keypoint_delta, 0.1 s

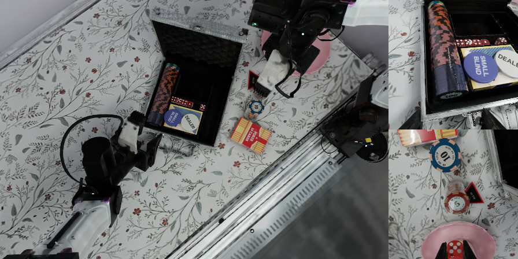R 194 625 298, 0 100 -1, -80 1 60, 14. L -128 736 166, 44 53 72, 88 -12 -45, 62. Camera 767, -1 97 23, 100 1 0

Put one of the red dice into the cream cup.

R527501531489500510513500494 L500503497484504508513503490
